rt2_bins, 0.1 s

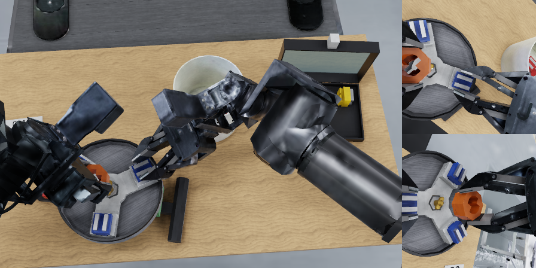R 384 59 146, -29 75 -59, 93 36 0, 28. L 354 141 186, 19 -23 -95, -76 -65 1, 44. Camera 121 -14 895, 39 -3 -92, -7 -100 0

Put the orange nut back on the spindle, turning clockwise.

0 128 128 128 128 128 128 255 128 126 127 128 129 127 255
